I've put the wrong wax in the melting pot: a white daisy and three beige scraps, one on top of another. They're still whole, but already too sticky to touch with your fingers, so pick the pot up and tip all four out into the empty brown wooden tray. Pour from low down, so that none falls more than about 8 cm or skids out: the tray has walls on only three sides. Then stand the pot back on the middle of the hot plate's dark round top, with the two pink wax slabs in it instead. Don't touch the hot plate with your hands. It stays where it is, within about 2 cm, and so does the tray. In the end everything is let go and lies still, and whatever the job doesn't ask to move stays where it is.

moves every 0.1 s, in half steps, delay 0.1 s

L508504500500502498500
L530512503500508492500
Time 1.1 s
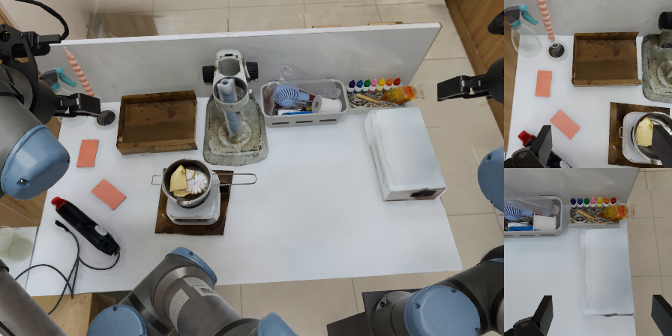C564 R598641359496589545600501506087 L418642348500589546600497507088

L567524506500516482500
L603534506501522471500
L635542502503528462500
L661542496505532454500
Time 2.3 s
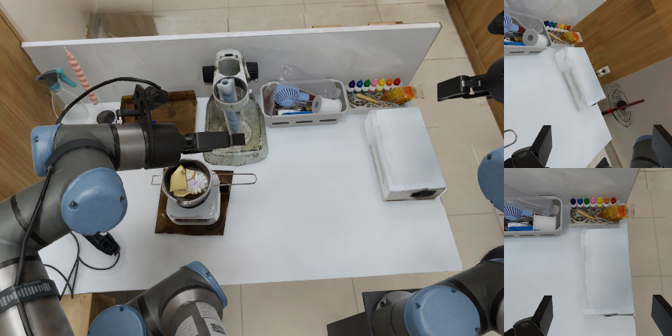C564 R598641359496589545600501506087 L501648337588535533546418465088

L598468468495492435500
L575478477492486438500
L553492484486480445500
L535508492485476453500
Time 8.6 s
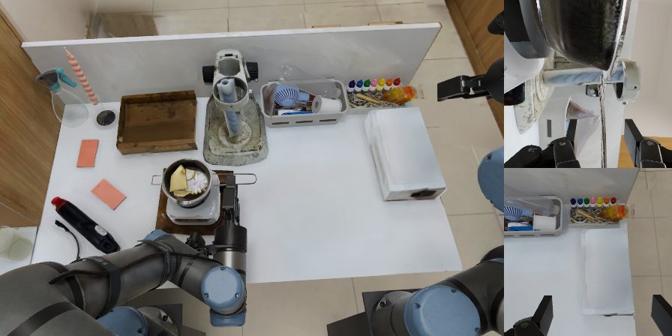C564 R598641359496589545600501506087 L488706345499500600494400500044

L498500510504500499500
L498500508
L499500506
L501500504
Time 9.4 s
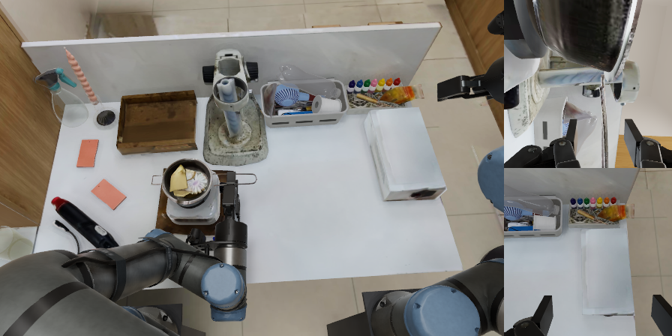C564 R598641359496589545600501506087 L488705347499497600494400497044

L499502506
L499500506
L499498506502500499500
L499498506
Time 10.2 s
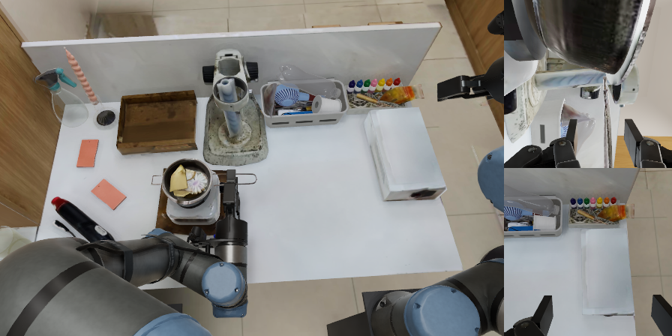C564 R598641359496589545600501506087 L488706349498494600495400494044

hold
hold
L500500500500502500460
L500500500500502500460
L500500500500500498460
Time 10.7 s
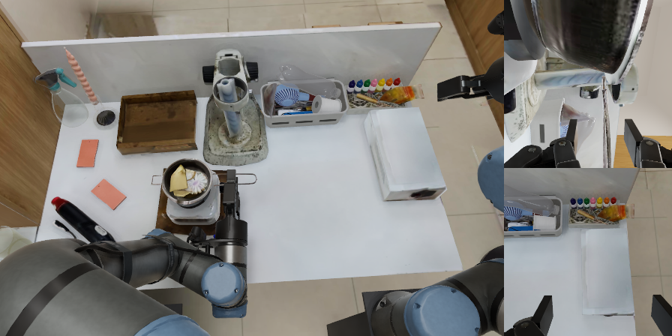C564 R598641359496589545600501506087 L488706349499494600495400494030

L500498500500498498471
L500498500500500498486
L500500502500500500490
L500500502500500500490
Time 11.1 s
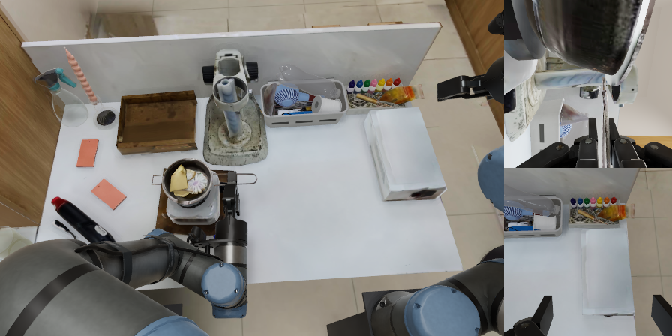C564 R598641359496589545600501506087 L488705349498494600494400494011

L500500502500500500490
L498472501498502501490
L495442503496504501490
L478424515486512505490
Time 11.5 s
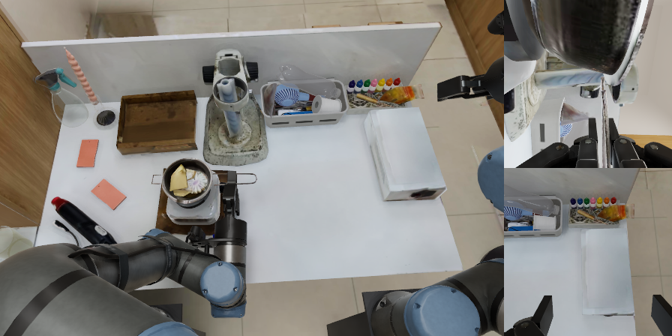C564 R598641359496589545600501506087 L488702349500496600495400496011

L464432528478522507490
L452442536473528510490
L456444537472528512490
L460454529477524511490
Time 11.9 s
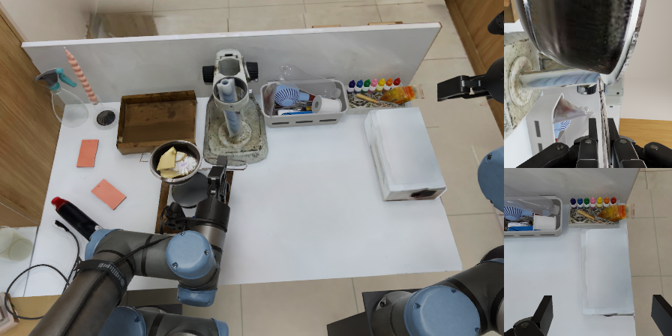C564 R598641359496589545600501506087 L481691354515512598501401512010

L467460525482520508490
L480480514491510504490
L492490508
hold
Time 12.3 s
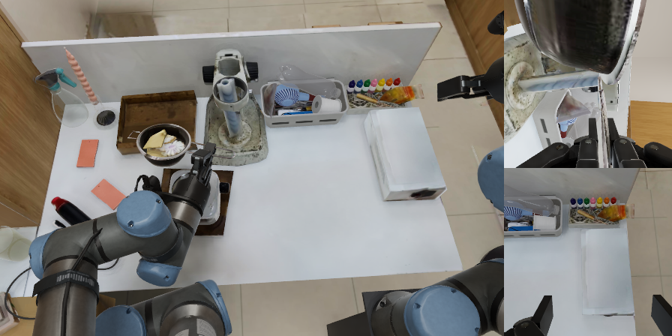C564 R598641359496589545600501506087 L477687357522521595506402520010

hold
hold
hold
L494502507498502501490
L485510521493504504490
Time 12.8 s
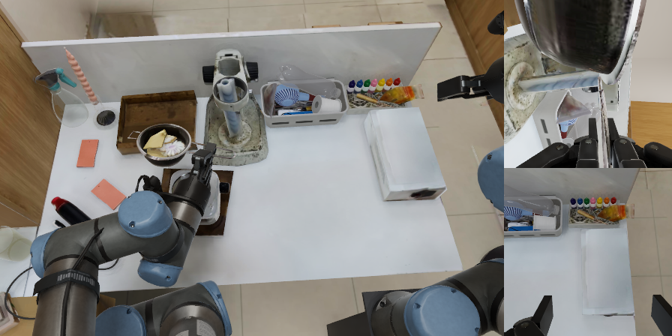C564 R598641359496589545600501506087 L477687357522521595506402520010

L468524540485506511490
L454536555480508514490
L435546565478512515490
L422548570477516511490
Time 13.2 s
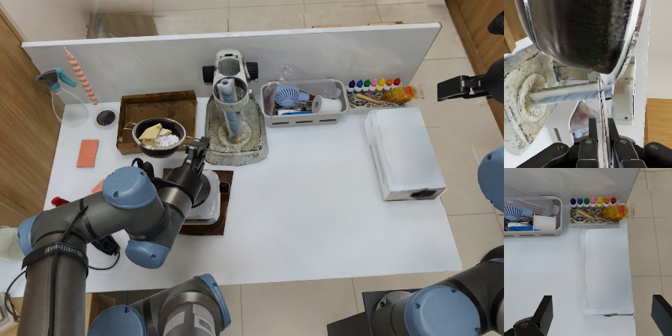C564 R598641359496589545600501506087 L471691364524531592513405528010

L407548570480516507490
L402544565485516503490
L401540554492514498490
L407532544495512495490
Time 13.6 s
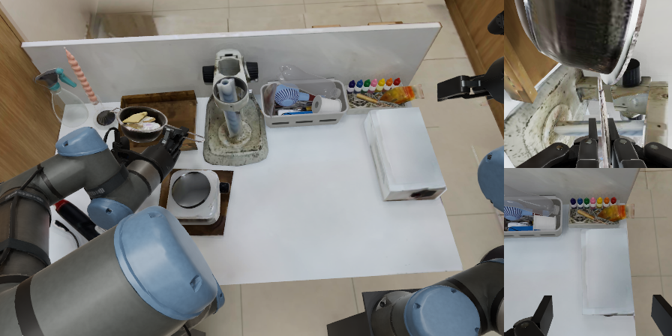C564 R598641359496589545600501506087 L453700378533543584521410538010

L423524531499508496490
L448514518499506496490
L475506508
L493502502
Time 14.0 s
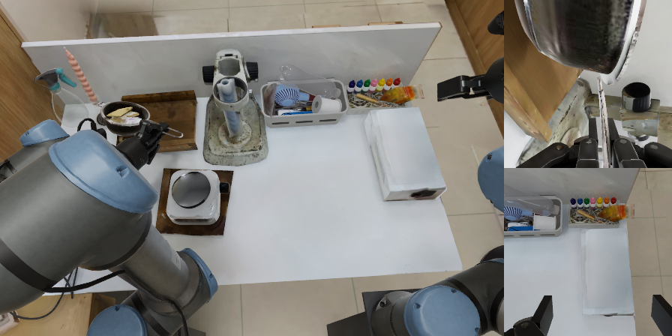C564 R598641359496589545600501506087 L443703382537542583520409537010

hold
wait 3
L502508500490498506490
L503518503481498510490
L504526507472500516490
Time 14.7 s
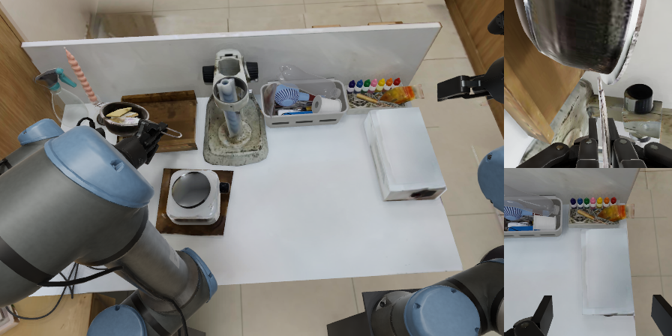C564 R598641359496589545600501506087 L442705382536548580522412542010

L504528507469500517490
L504530507467500519490
L504530507467500519490
L504528509467500517490
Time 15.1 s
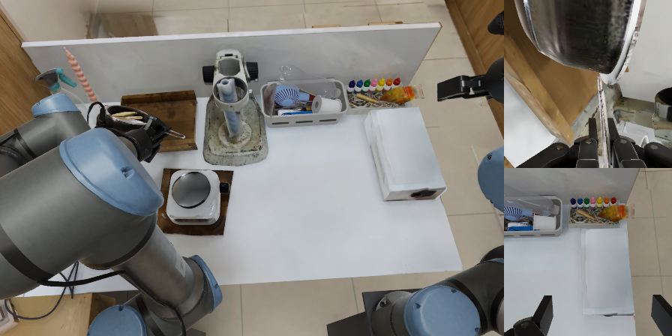C564 R598641359496589545600501506087 L443710383530564571530423557010

L506526510467500517490
L506522510467500517490
L506522510467500519490
L504520509467500517490
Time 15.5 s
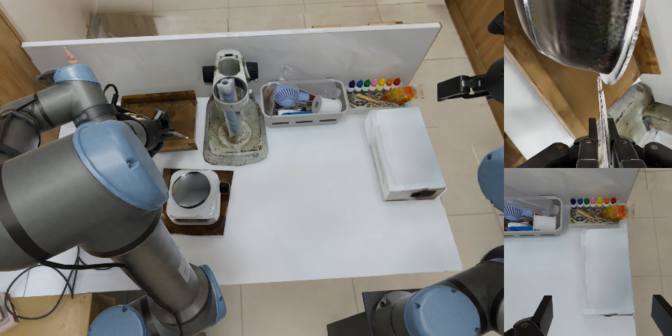C564 R598641359496589545600501506087 L444714385523580556537440571010

L506518508468500515490
L504516509468500513490
L506514508470502513490
L504512509470502513490
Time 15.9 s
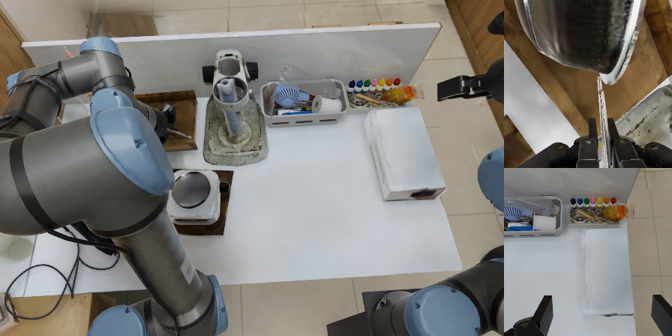C564 R598641359496589545600501506087 L445718387513592536543462582010

L506508508470502513490
L506504510472500512490
L506502510474500512490
L504500509474500512490
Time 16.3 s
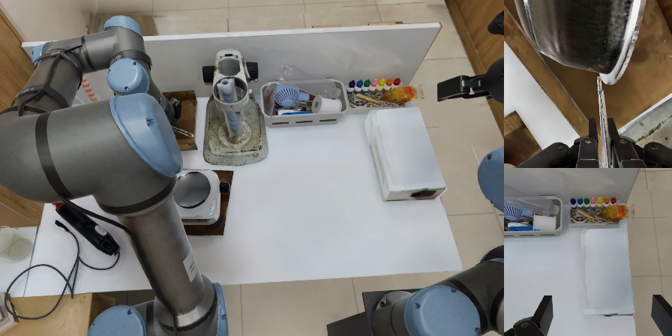C564 R598641359496589545600501506087 L446719388506598519545480587010

L504498509472500512490
L504496507473498510490
L506496508471498509490
L507494506471498509490
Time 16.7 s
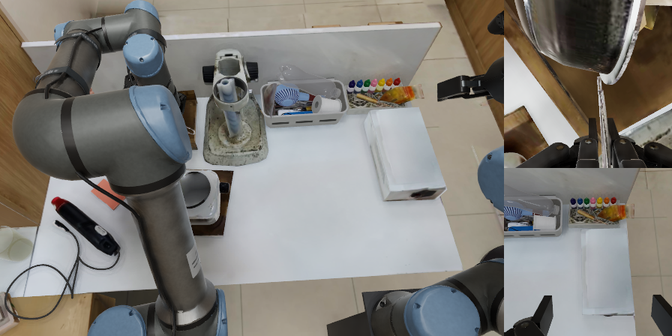C564 R598641359496589545600501506087 L446719390500600504546496589010

L504494507469500509490
L503490505469500509490
L503488505467498509490
L502478499467498509490
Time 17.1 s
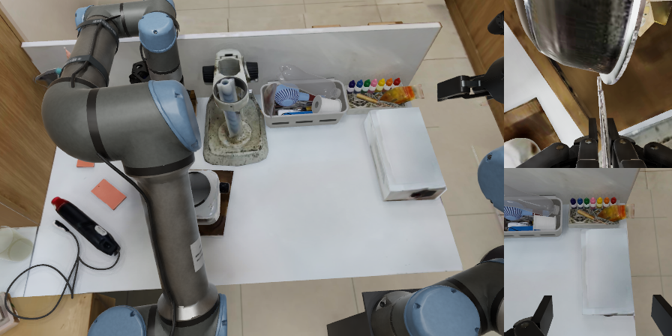C564 R598641359496589545600501506087 L447717391495599485545516588010

L499470496465496508490
L491456479467498509490
L484446465471496509490
L490454465499496504490
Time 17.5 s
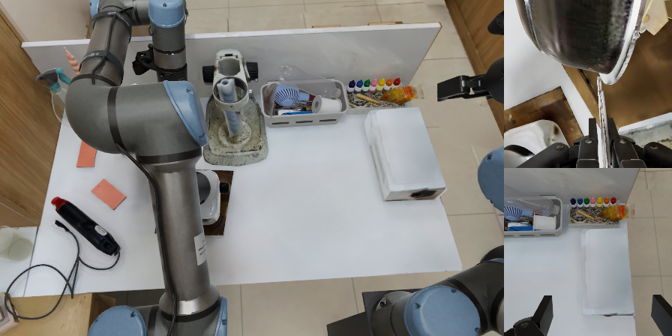C564 R598641359496589545600501506087 L446711389490593465542536583010

L501466478525492498490
L509476488543492494490
L511480490543490494490
L513484491543492494490
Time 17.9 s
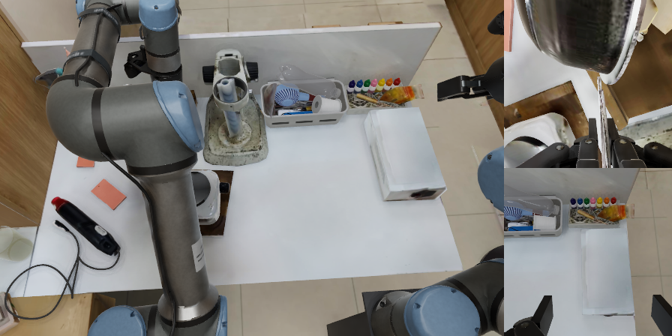C564 R598641359496589545600501506087 L447706385493598480538521590010

L513482491545490492490
L510480492545492492490
L510480492545490492490
L510482492545492492490
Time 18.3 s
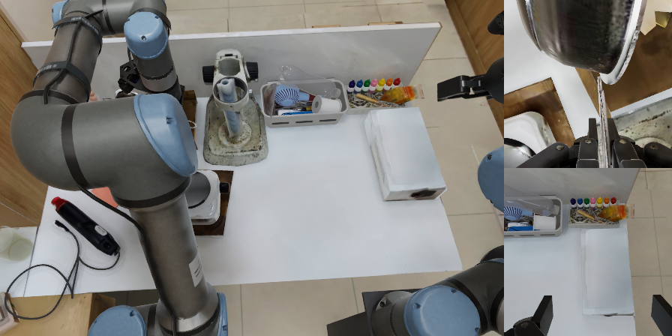C564 R598641359496589545600501506087 L449703383497600505534497594010

L513482491545490492490
L512482493545492492490
L512482493543490492490
L510482492543492492490
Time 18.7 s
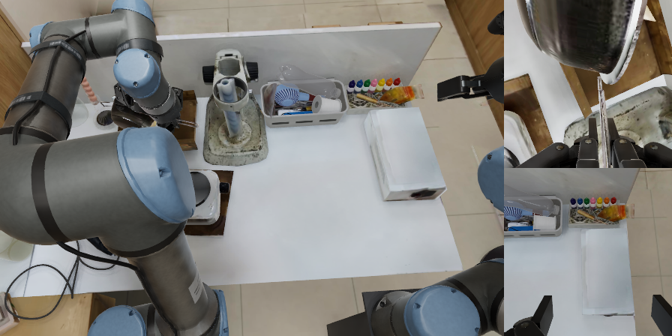C564 R598641359496589545600501506087 L451701382501595532528469591010

L511480490543490492490
L513480491545492494490
L513480491545490494490
L510482492545492492490
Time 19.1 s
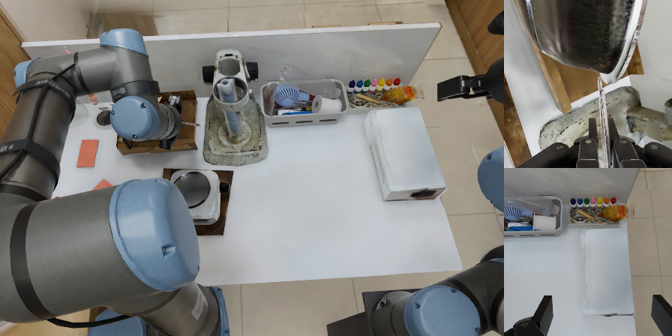C564 R598641359496589545600501506087 L454697380503580560521441578010

L510480492545490492490
L511482490545492492490
L513480491543490492490
L511482490543492492490
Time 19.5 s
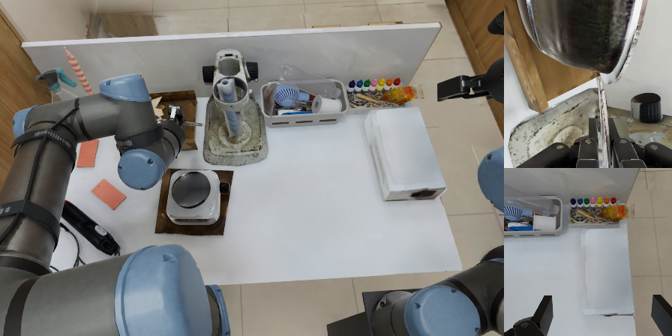C564 R598641359496589545600501506087 L456695379502563577514423562010

L511480490543492492490
L511480488545492494490
L511480490545490492490
L513480491545490492490
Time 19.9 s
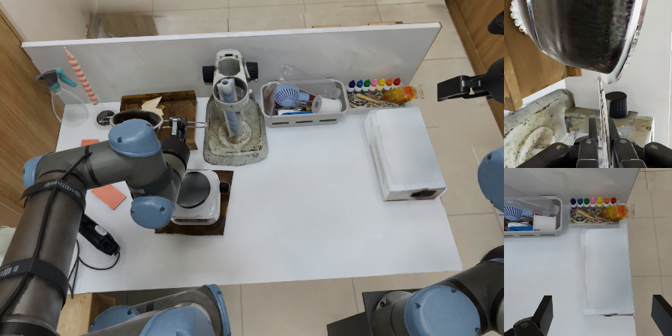C564 R598641359496589545600501506087 L458691377500536593507407536010

L513482489543492492490
L513482489543492494490
L511482488543492492490
L509484490537492492490
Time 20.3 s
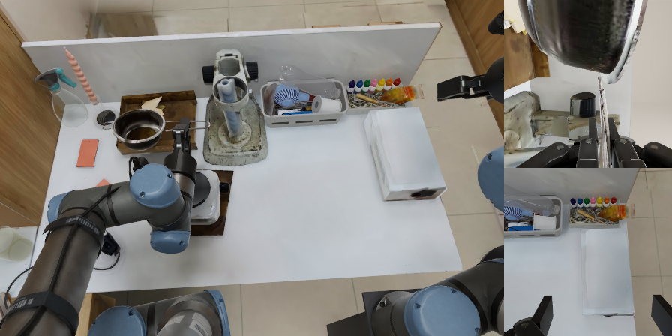C564 R598641359496589545600501506087 L460688376496513599502401513010

L506488491530494495490
L505494495517496498490
L503498497506498499490
hold
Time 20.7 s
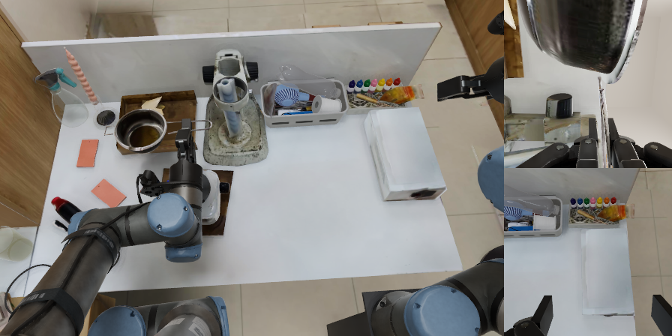C564 R598641359496589545600501506087 L461686374493497600499400496010

hold
hold
hold
L506502499
L527510490504500501490
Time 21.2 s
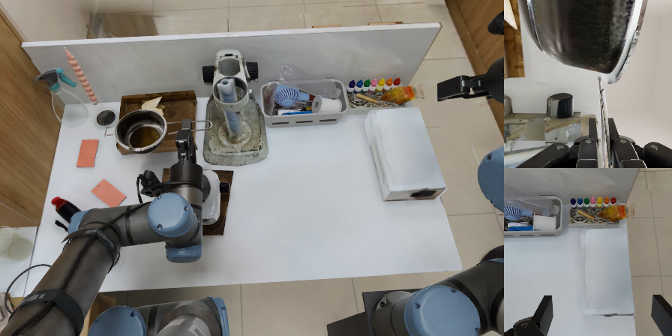C564 R598641359496589545600501506087 L461686374493497600499400497010

L555524476
L580536458506500501490
L593544438506500501490
L595548420506500499490
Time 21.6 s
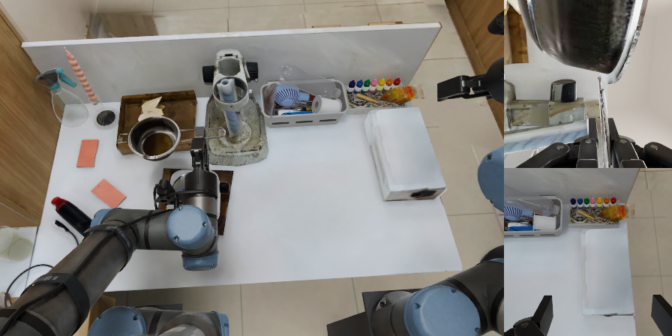C564 R598641359496589545600501506087 L473691368493493599499400493010

L586550409505500497490
L569548408
L548540419503500497490
L528526445
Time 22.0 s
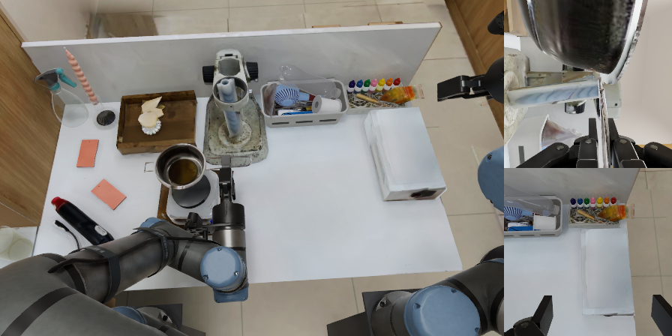C564 R598641359496589545600501506087 L486699352492491599498400491010

L510512474
L504504493
hold
hold
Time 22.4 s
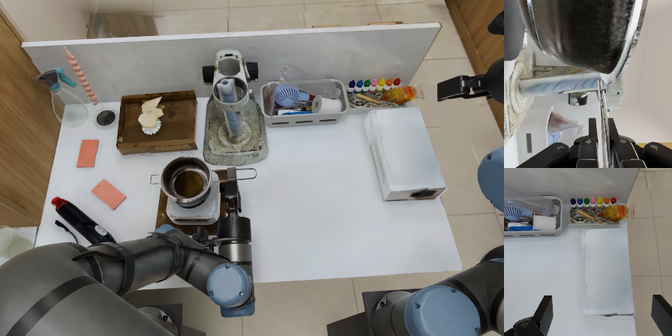C564 R598641359496589545600501506087 L488700349492490599497401490010

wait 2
L500504502
L498508501
L498510501
L498512500
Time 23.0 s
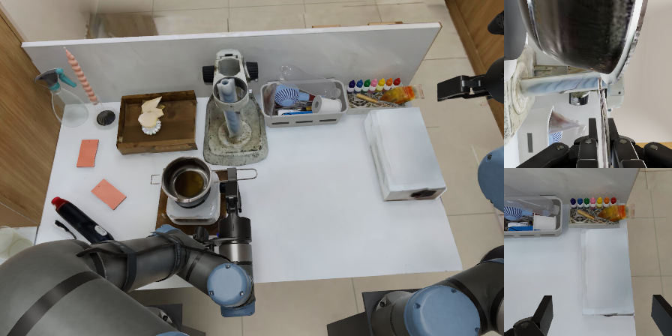C564 R598641359496589545600501506087 L488701349492490599497401490010

L500510500
L498510500
L498508500
L498508501
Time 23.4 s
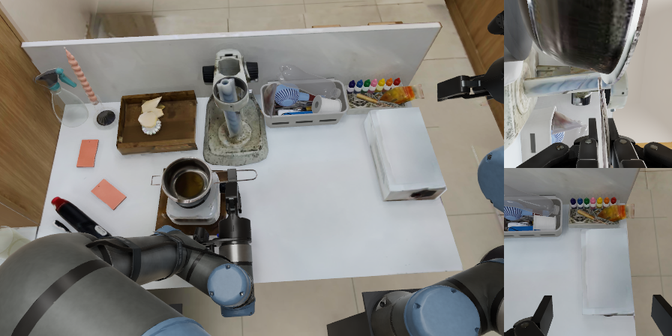C564 R598641359496589545600501506087 L488703349492490599497401490010

L498506501
L498506501
L498506500
L498508500
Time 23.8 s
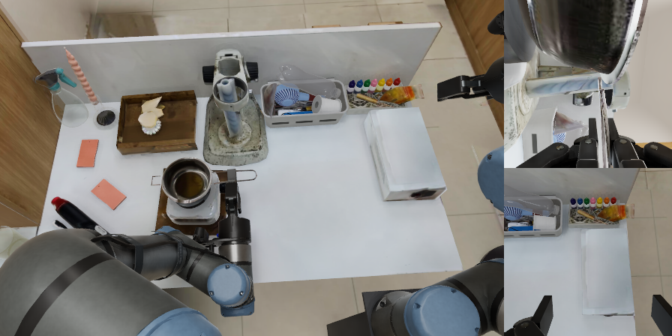C564 R598641359496589545600501506087 L488704350492490599497401490010

L498508500
L498508500
L498506500
L498506500
